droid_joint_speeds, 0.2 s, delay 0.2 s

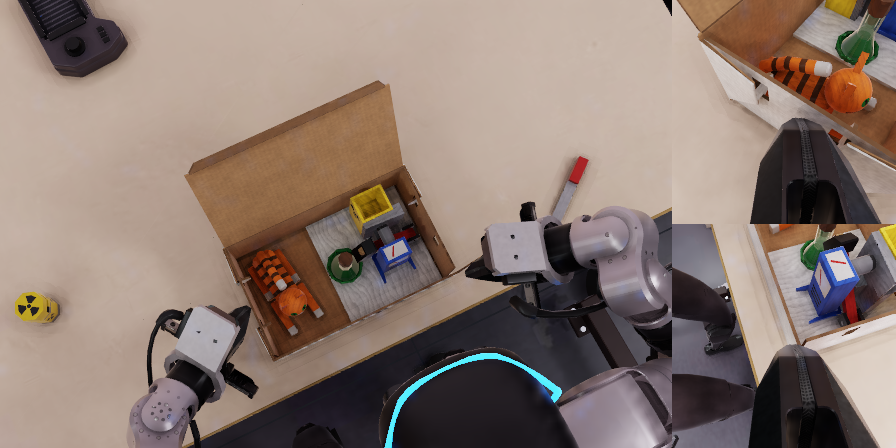R joints -4 -49 -22 -52 8 62 87, 175 -127 102, 19 68 -71, 96 -29 -2, 0. L joints 0 68 0 -31 -47 31 -29, 242 131 67, 48 -66 -58, -81 -59 2, 0. Camera 123 67 918, 20 -9 -98, -41 -91 0

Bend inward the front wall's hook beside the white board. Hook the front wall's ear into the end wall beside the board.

[0.56, 0.13, -0.31, 0.24, 0.40, -0.51, -0.39, 1.00, 0.00, 0.00, 0.00, 0.00, 0.00, 0.00, 0.00, 1.00]
